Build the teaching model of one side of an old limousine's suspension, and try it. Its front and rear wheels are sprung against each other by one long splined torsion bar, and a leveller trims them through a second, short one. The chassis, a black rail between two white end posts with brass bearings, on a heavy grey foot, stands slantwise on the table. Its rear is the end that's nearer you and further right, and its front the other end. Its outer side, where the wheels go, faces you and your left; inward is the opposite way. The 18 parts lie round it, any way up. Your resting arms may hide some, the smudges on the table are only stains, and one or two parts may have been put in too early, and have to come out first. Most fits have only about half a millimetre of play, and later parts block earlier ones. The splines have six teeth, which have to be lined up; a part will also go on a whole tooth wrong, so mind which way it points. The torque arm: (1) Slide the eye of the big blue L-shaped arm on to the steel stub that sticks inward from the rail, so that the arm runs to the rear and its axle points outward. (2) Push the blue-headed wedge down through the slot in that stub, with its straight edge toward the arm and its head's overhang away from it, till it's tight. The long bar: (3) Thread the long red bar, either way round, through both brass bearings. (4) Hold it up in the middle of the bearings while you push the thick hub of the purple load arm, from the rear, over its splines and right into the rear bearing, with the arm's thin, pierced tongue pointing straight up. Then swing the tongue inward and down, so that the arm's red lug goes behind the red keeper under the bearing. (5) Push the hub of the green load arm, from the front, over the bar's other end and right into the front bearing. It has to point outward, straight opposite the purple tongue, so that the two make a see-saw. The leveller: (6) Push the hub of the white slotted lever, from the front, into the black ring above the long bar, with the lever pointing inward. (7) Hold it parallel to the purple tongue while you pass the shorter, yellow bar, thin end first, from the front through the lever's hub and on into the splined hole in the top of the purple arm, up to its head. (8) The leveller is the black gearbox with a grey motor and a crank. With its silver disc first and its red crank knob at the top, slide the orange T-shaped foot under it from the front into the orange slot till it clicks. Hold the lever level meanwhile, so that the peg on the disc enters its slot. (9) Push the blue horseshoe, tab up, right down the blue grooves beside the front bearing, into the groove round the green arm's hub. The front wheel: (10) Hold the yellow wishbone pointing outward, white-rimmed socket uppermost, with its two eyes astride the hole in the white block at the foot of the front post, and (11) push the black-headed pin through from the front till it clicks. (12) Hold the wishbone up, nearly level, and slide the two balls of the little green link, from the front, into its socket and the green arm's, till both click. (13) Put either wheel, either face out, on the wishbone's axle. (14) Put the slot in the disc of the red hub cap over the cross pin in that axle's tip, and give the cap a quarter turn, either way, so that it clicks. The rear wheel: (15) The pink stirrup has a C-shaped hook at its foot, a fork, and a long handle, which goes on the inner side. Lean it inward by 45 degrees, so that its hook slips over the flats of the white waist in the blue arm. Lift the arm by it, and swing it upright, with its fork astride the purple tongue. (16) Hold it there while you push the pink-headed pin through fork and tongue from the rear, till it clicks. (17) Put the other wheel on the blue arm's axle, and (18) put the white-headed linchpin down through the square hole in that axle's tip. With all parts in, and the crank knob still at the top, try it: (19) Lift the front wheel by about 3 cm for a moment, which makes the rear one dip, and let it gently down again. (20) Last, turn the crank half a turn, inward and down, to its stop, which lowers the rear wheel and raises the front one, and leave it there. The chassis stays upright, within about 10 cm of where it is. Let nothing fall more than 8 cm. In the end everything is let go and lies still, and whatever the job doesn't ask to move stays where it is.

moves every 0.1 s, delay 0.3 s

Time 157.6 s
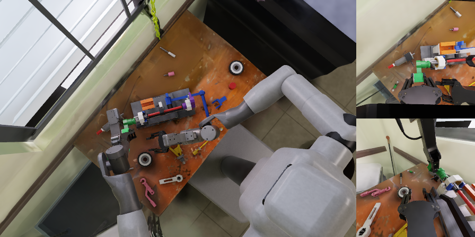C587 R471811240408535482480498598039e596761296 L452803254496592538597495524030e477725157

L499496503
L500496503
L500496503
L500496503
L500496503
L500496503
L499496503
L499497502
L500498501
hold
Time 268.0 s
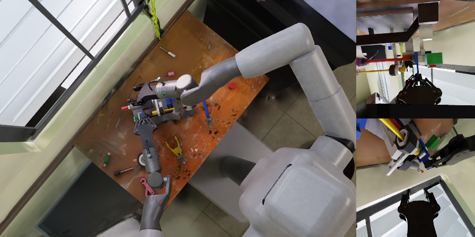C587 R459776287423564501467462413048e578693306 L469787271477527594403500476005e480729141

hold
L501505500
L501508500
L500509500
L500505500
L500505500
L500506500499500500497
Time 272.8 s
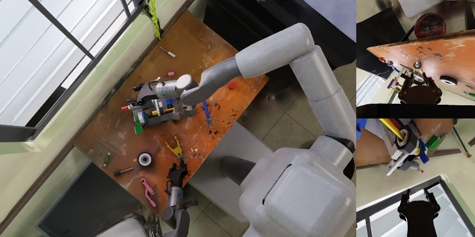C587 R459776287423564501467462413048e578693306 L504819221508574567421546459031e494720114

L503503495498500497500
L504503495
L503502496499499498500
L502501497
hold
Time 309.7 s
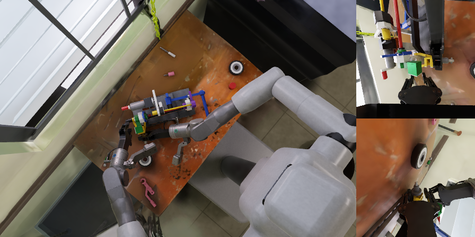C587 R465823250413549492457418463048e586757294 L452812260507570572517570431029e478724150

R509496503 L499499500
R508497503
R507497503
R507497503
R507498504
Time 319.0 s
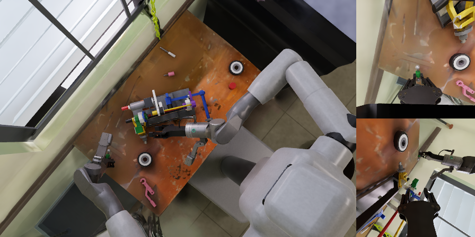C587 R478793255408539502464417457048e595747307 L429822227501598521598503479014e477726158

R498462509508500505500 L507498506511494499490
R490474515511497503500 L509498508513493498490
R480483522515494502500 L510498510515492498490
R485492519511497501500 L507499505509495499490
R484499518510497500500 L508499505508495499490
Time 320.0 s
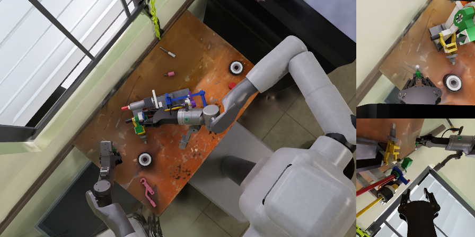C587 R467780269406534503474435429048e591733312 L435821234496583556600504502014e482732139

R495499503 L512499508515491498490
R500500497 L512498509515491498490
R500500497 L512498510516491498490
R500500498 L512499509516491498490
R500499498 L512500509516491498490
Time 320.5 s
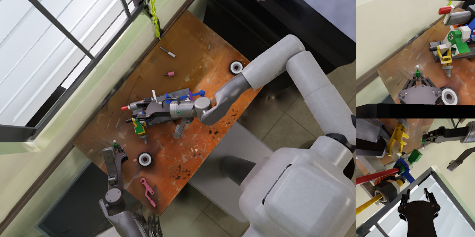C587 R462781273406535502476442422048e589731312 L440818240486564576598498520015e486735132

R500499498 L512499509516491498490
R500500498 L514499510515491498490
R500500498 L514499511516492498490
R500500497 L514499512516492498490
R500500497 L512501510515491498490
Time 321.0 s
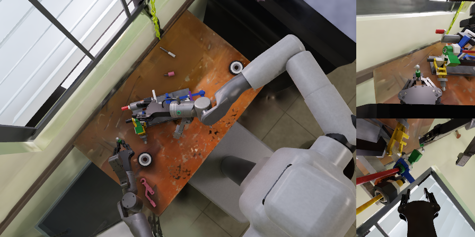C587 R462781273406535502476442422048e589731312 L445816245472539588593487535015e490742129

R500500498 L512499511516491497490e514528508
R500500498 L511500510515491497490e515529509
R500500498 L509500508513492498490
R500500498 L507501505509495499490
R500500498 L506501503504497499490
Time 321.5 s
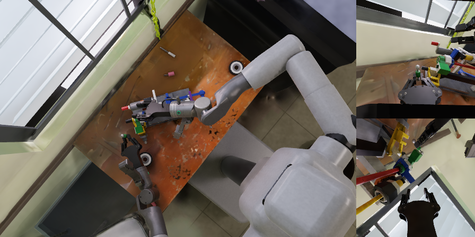C587 R462781273406535502476442422048e589731312 L450814251458513590586472544015e495752132

R500500498 L506501503502498500490
L508499504
L508500504502500499490
L508500504503499499490
L507500503
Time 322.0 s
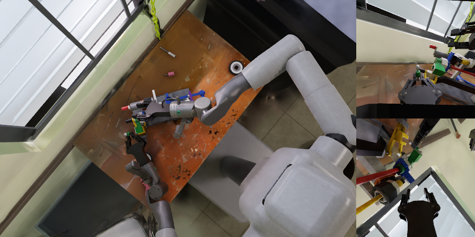C587 R462781273406535502477442422048e589731312 L453814253453505588583468546015e498758134

L504501502
hold
hold
hold
hold
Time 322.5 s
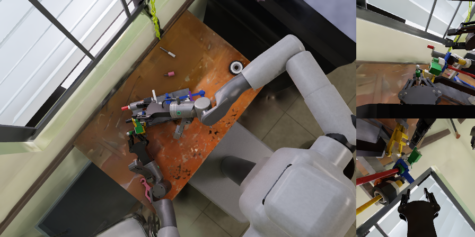C587 R462781273406535502477442422048e589731312 L455814254452504588582466546015e499759135

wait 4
L502501500
L504502500500501498490
L504503500
L502501500
L502500500
L503500500
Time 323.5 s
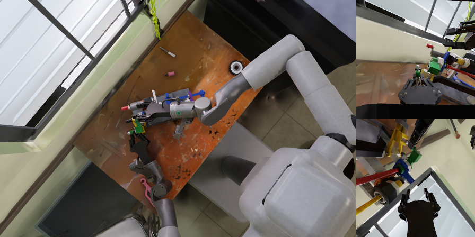C587 R462781273406535502477442422048e589731312 L457814254453504588582465545015e499760135

L504501500
L504501500
L505500501
L505500502
L504500501
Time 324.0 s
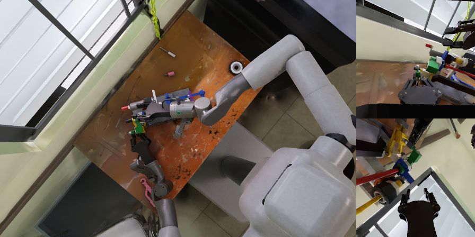C587 R462781273406535502477442422048e589731312 L458815254453504588582465545015e499760135

hold
hold
hold
L502500500
L504500501
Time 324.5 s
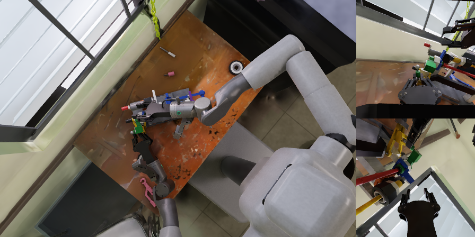C587 R462781273406535502477442422048e589731312 L459814255453504588582465545015e499760135

L504498501499500500490
L503497501498500499490
L501493501496500499490
L499490502494500498490
L499492502496500499490
L500495501
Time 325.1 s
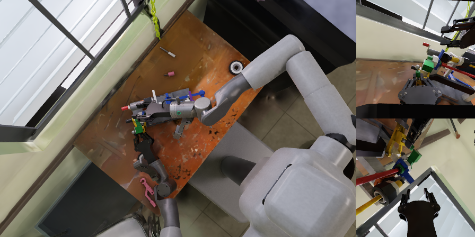C587 R462781273406535502477442422048e589731312 L461814255453508588581465547015e499759134

hold
hold
L499499500
L499499500
hold
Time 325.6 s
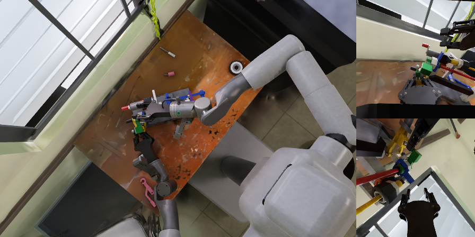C587 R462781273406535502477442422048e589731312 L461812255453512587581466548015e497757133

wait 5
L500499500499501503490
L500500500498501506490
L500501500498500507490
L501501501498499507490
L501501501498500507490
L501501501499500507490
L501501500499500506490
L502502501498500506490
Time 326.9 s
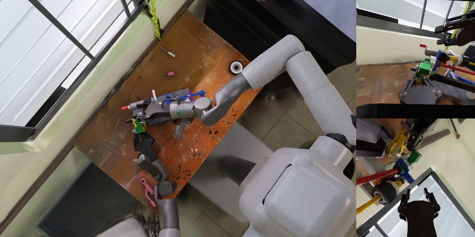C587 R462781273406535502477442422048e589731312 L461812256453509588585479548015e497757134

L501502500498500507490
L502502501498500506490
L501501501499500503490
hold
hold
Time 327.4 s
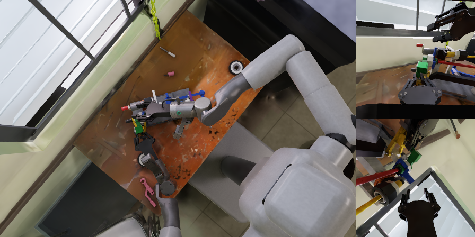C587 R462781273406535502477442422048e589731312 L461812255452505587587492549015e497758135

hold
L501501501499500503490
L502501501499500506490
L504501501499500506490
L506501501499500504490
L505502501
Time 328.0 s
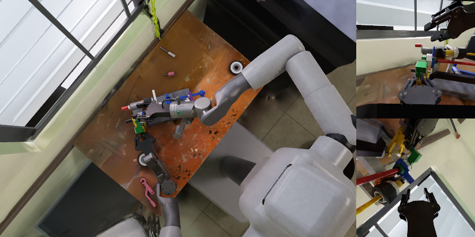C587 R462781273406535502477442422048e589731312 L462812256452504587587497548015e498758136

L506502501
L509502502
L511502503
L512502504
L508501502
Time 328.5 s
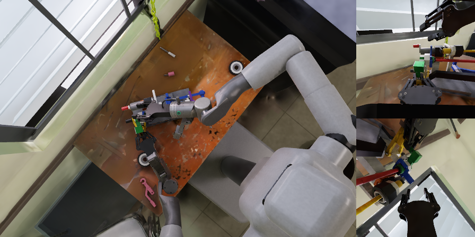C587 R462781273406535502477442422048e589731312 L463812256451502587587501549015e498759136

L504501501
L504501501
L504501501
L504501501
L504501501
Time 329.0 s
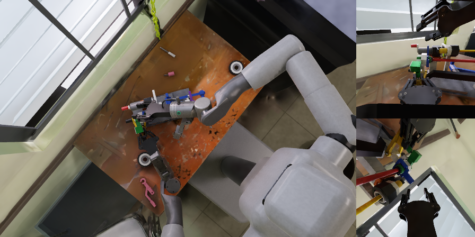C587 R462781273406535502477442422048e589731312 L465812257451503587587501549014e499759136

L504501501
L503501501
L503501501
L503500501
L503500501
L503500501
L503501501
L503501501
L503500501
L503500501
L509500490500501499514
L516500478500501499507
L517507469497497497500
L509511465494491494500
L505512468492489492500
L502513472491487491500
L500512473490486492529
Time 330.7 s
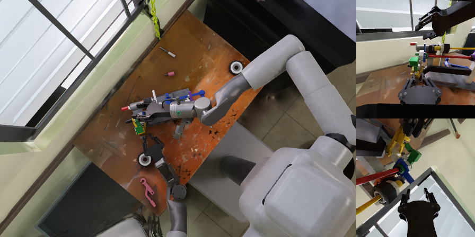C587 R462781273406535502477442422048e589731312 L471813247447508585585498553021e500757130

L501511474491487492529
L501511474491487491540
L500511475491487492526
L498506485495492496515
L498506487496493496500
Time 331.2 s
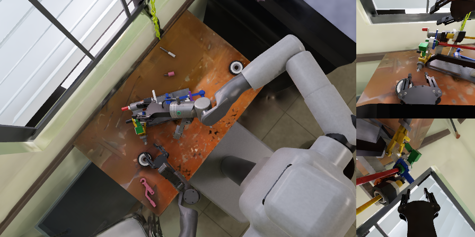C587 R462781273406535502477442422048e589731312 L474820233433531567570496572057e501755125

L498507484495492495500
L499505486496493496500e506503496
L498504488496494497500e507504496
L498505489496494497500
L498504491497495498500
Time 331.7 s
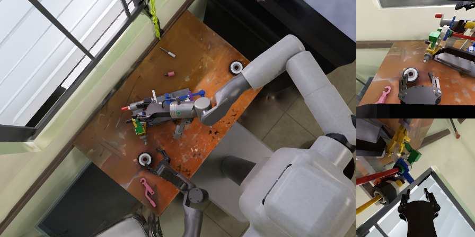C587 R462781273406535502477442422048e589731312 L475823226428543555559498580072e502756124

L498504492498496498500
L498504491497496498500
L497503491497495498500
L497502494498496498500
L497501496e505502497
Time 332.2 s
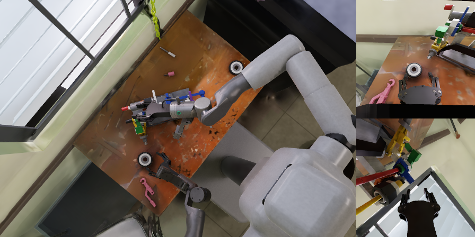C587 R462781273406535502477442422048e589731312 L476825222426549547553499585072e504757123

L496500497e505502496
L497501497
L497501498
L497500498
L497500498
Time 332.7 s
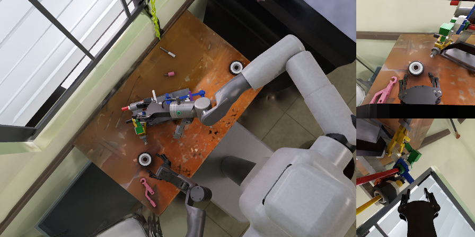C587 R462781273406535502477442422048e589731312 L476826221426551544551500586072e506758123

L497501498
L497501498
L497501497
L496501497
L496501497
L496501497
L496501497
L489504499
L484507501
L483506503
L488503503499500501500
L490502503
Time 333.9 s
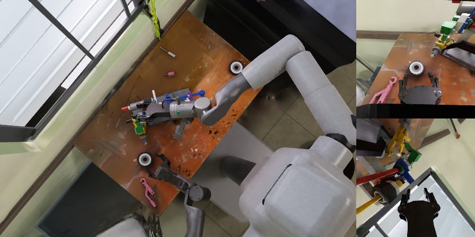C587 R462781273406535502477442422048e589731312 L473828221426551543551500586072e505758124

L492503504
L492503503e505505501
L492503503e505505501
L493504501
L493504502
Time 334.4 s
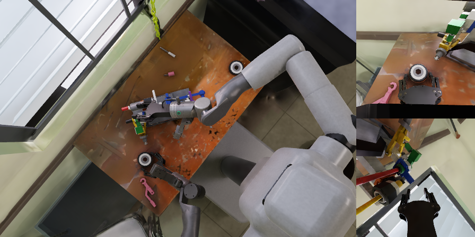C587 R462781273406535502477442422048e589731312 L469829223426551544551501586072e505759125

L495502502
L497501500
L498501499
L498501499500500500460
L498501499500500500460
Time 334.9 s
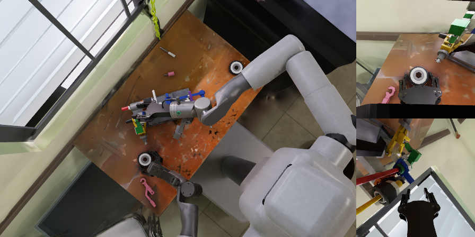C587 R462781273406535502477442422048e589731312 L467831224426551543551501586072e506760126

L499501499499499500460
L499501499499499500460
L499501499500500500460
L499501499
L499501498
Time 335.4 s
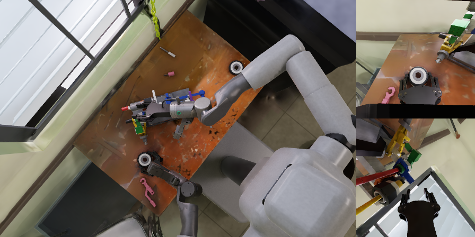C587 R462781273406535502477442422048e589731312 L467830224425551543550501586067e506761126

L499501498
L499501498
L499501498
L499501499
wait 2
R499498493501496499500 L500488499
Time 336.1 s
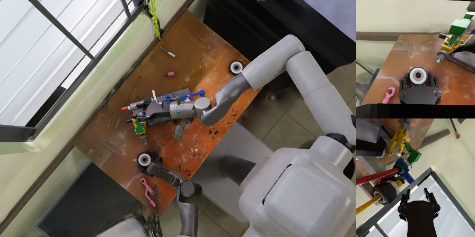C587 R462781273406535502477442422048e588730312 L467830224426551544551501586067e506760125

R499496486503493498500 L500474499500499499490
R498492480504489497500 L498470503506495496490
R498491473505486497500 L498475506512491493490
R498493473506485497500 L499483505513489492490
R498498472506484496500 L500488504513489491490e510507498
R497506474506485496500 L501491505513489491490e512509498
R497511473506485496500 L501494504514489491490
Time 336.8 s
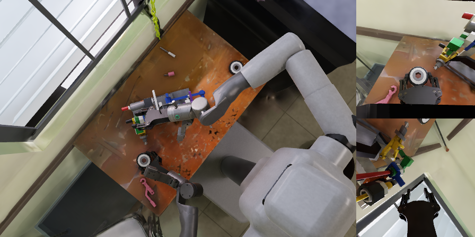C587 R462779260410541485491449415048e585726311 L467821224426554541540486591067e506758124

R498519474506485495500 L501497504513490491490
R497522476506486496500 L501498504512490492490
R497516486504492498500 L501497504508493495490
R498515487503493498500 L501498503509493494490
R499519484504490497500 L501498504512490492490
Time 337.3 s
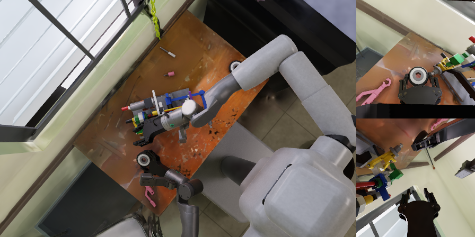C587 R461786245421550465513457410048e578723308 L467819226428557539517460590067e510761123

R499513489503494498500 L501497504513489491490
R499504499 L501497505513490491490
R500501502 L500497504513489492490e515510500
R500501502 L501498504513489491490e517511501
R500501502 L502499503514489490490
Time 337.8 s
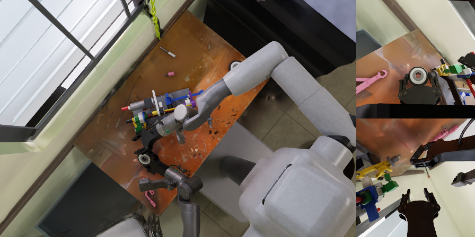C587 R460792239427554459521461411048e573723304 L468819227430560538495443582067e514765124

L500497503514489491490
L500498503513489491490
L500498504513489491490
L500497504513489491490
L500497503513488491490
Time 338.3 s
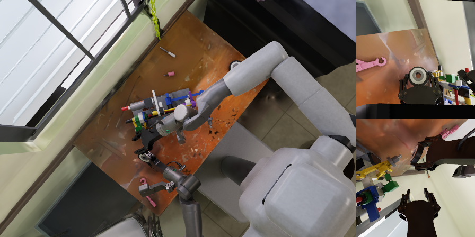C587 R460792240427554459521461410048e573723304 L469820229433563539469428563067e521769124

L500498503513488492490
L500498503513489491490
L500499502513489491490
L499497502513488491490e528512509
L501499503513488490490
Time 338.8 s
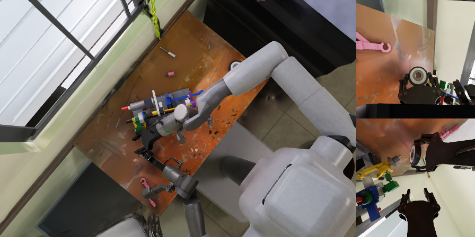C587 R460792240427554459521461410048e573723304 L470820231437566541445425537067e530774126

L500498503513489491490
L499499502513489491490
L499500502513488491490
L500503502513488491490
L500506502513489491490
